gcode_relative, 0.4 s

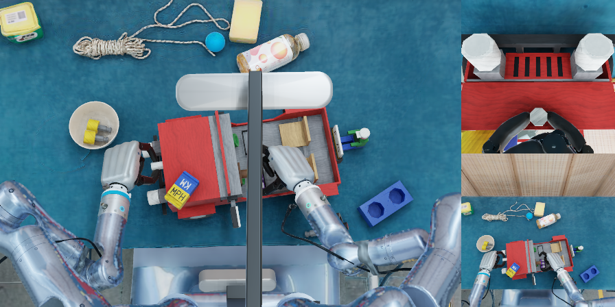R 317 -39 98, -13 90 -42, 99 15 0, 70, tips -39 88 126, -52 143 137, -53 87 95, -55 85 65, -70 83 53. L 329 178 122, 13 -78 -61, 99 16 1, 16, tips 19 102 110, 44 112 136, 38 76 82, 48 75 63, 62 70 51. Camera 49 14 1346, 25 0 -97, 0 -100 0

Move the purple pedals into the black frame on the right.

T1 G91 G1 X0.7 Y-0.7 Z-7.3 A0.0 B0.0 C0.0 S77.4
T2 G91 G1 X0.0 Y0.0 Z0.0 A0.0 B0.0 C0.0 S0.0
